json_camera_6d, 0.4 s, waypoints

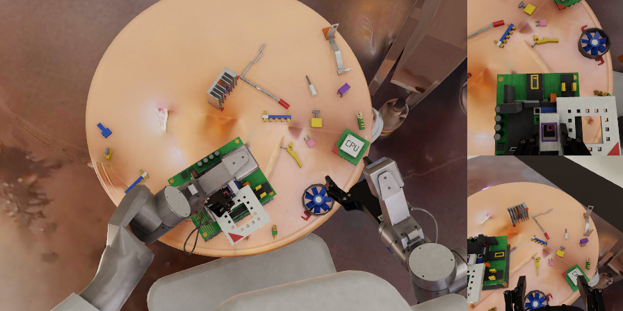R 208 31 1092, -36 -57 74, 89 -44 10, 70. L -16 69 1199, 42 -7 91, 54 82 -19, 26. Camera 1304, 0 -23 -97
{"right": {"position": [0.208, 0.031, 1.092], "rotation": [-0.269, -0.697, -0.664, 0.894, -0.438, 0.098], "gripper": 0.070}, "left": {"position": [-0.016, 0.069, 1.199], "rotation": [0.733, -0.566, -0.378, 0.538, 0.822, -0.187], "gripper": 0.026}}

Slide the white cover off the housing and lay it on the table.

{"right": {"position": [0.208, 0.031, 1.092], "rotation": [-0.269, -0.697, -0.664, 0.894, -0.438, 0.098], "gripper": 0.070}, "left": {"position": [-0.008, 0.080, 1.197], "rotation": [0.733, -0.565, -0.380, 0.536, 0.823, -0.190], "gripper": 0.013}}
